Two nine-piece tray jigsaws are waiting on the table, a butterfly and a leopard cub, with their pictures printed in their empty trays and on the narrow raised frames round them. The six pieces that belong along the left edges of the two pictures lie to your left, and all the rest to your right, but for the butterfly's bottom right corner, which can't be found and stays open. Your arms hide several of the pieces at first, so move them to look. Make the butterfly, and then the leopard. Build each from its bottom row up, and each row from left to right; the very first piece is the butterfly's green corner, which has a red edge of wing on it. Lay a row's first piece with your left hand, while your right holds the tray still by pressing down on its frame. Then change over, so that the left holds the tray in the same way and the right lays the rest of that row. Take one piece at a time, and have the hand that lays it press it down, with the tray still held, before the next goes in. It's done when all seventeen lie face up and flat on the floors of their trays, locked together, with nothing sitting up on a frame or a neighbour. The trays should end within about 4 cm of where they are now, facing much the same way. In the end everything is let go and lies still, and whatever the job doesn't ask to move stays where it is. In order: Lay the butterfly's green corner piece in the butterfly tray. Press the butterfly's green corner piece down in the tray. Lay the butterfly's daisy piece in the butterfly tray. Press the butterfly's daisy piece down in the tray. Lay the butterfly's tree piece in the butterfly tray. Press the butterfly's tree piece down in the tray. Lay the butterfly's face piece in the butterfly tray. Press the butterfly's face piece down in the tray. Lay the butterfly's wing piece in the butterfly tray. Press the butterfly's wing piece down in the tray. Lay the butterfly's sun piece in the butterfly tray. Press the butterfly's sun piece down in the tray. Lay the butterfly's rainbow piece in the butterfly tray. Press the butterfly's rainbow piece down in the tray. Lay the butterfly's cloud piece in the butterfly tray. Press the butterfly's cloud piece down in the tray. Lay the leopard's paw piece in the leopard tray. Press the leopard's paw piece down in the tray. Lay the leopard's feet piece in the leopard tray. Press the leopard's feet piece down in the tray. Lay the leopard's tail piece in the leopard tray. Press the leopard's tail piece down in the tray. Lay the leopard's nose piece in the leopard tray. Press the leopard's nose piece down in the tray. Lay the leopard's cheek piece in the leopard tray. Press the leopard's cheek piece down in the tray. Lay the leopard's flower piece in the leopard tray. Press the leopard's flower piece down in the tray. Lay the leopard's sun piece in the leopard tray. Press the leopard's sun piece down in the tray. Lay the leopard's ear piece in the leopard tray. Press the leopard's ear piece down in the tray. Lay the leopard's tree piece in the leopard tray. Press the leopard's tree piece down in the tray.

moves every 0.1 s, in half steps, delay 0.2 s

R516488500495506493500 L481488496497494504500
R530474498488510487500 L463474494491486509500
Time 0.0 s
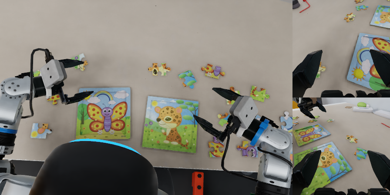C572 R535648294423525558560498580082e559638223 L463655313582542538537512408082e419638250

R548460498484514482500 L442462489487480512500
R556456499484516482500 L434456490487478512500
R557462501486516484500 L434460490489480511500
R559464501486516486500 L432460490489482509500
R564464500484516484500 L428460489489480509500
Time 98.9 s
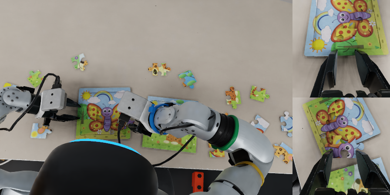C572 R490662287445581520536502593039e552626264 L456669293574567501501500400029e411612258

R466506516502482498500 L493514489495498505500
R472510516502482498500 L493514489493500505500
R473514513502480498500 L491514489493498505500
R470514516504478498500 L491514489493498505500
R475512513504482500500 L493514489495498505500
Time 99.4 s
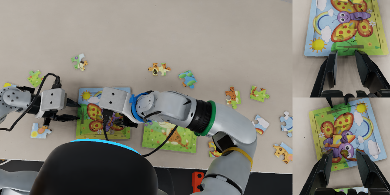C572 R480664290443582509519503598039e544624271 L456669293574567501501500400029e411612258

R479508511504484500500 L493514489495498505500
R485504510506488499500 L493514489495498505500
R485504510506488497500 L491514489495498505500
R487506510504488498500 L491514489493498505500
R485508510504486500500 L491514489493498505500
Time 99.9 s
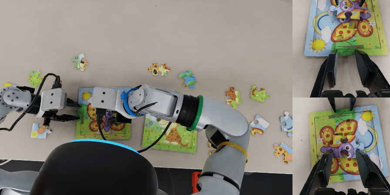C572 R475667291442582502508503600039e540623274 L456669293574567501501500400029e411612258

R489508509504486500500 L491514489493498505500
R491502507506490499500 L493514489495498505500
R493498507506494499500 L493514489495500505500
R495496507 L493514489495500505500
R495494507 L491514489493498505500
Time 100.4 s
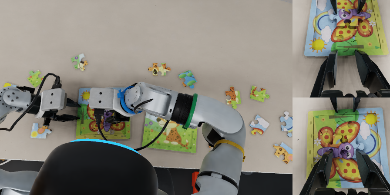C572 R473669292442582498501503600039e538622274 L456669293574567501501500400029e411612258

R497494504 L493514489493498505500
R497494504 L493514489495498505500
R499496504 L493514489495498505500
R499498504 L491514489495498505500
L491514489493498505500
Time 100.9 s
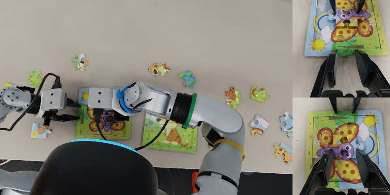C572 R473669292442582499500501600039e538622275 L456669293574567501501500400029e411612258

L491514489493498505500
L493514489493500505500
L493514489495500505500
L493514489495498505500
R502504500 L493514489495498505500
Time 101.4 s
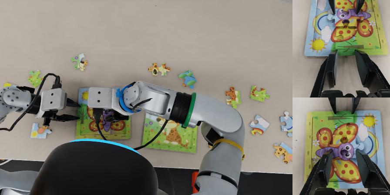C572 R473669292443582499499500600039e537622275 L456669293574567501501500400029e411612258

R502506500 L493514489495500505500
R502506500 L491514489493498505500
R504506500 L491514489493498505500
R502504498 L493514489495498505500
L493514489495498505500
L493514489495498505500
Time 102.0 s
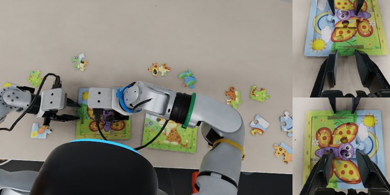C572 R473669292443582500499500600039e537622275 L456669293574567501501500400029e411612258

R502502498 L491514489493498505500
L491514489493498505500
L491514489493498505500
L493514489495498505500
L493514489495498505500
L493514489495500505500
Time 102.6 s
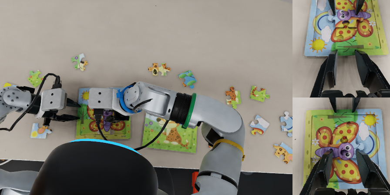C572 R473669292443582499499500600039e537622275 L456669293574567501501500400029e411612258

L491514489493498505500
L491514489493498505500
R500500502500500500514 L493514489495498505500
R500500502500500500510 L493514489495498505500
R500500502500500500506 L493514489495500505500
L491514489493498505500
L491514489493498505500
L493514489495498505500
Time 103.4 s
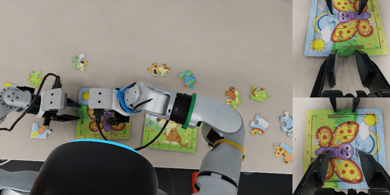C572 R473669292443582499499500600050e537622275 L456669293574567501502500400029e411612258

R500490500 L493514489495500505500
R500482500 L493514489495500505500
R490484499500500500467 L491514489493498505500
R480494498500500500467 L493514489493498505500
R482504500500500500479 L493514489493498505500
R488508503 L493514489495498505500
R495510505 L493514489495498505500
R496514500 L491514489495498505500
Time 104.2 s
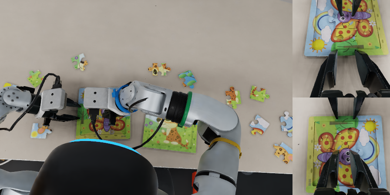C572 R471668292443582498499501600017e535622275 L456669293574567501501500400029e411612258

R504518500500502498500 L491514489493498505500
R506518497 L491514489493498505500
R506514497500500496500 L493514489493500505500
R510514499 L493514489494498503500
R514518496497502492500 L493514489494498503500
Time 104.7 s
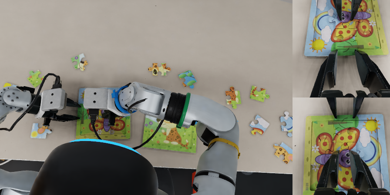C572 R470670292442581499499501600017e535623275 L456669293574567501501500400029e411612258

R514518496497502492500 L493514489494498503500
R516520496497502490500 L493514489493500505500
R515520494497502492500 L493514489493500505500
R513518494497502492500 L491514489493498505500
R513518494497502492500 L493514489495498505500
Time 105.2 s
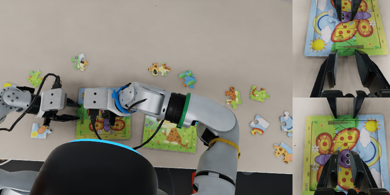C572 R470670292442581498499501600017e535623275 L456669293574567501501500400029e411612258

R513520494497502492500 L493514489495498505500
R515520494497502492500 L493514489493498505500
R513518494497502492500 L491514489493498505500
R514518496497502492500 L491514489493498505500
R516520496497502492500 L491514489495498505500
R513520494497502492500 L493514489495498505500
R513518494497502492500 L493514489495498505500
R514518496497504492500 L491514489493498505500
R513518494497502492500 L491514489493498505500
R513518494497502492500 L491514489493498505500
R502504498497502494500 L493514489495498505500
R488490499500500498500 L493514489495498505500
R490478499500506500500 L493514489495498505500
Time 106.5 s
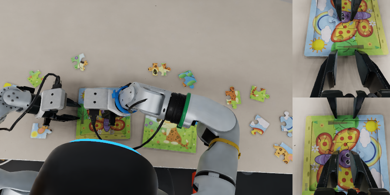C572 R470670292442581498499501600017e535623275 L456669293574567501501500400029e411612258

R494468499500510502500 L491514489493498505500
R517458492502524502500 L491514489493498505500
R536456485500536500500 L491514489493498505500
R560468477500542500532 L493514489495498505500
R569482469500540500532 L493514489495498505500
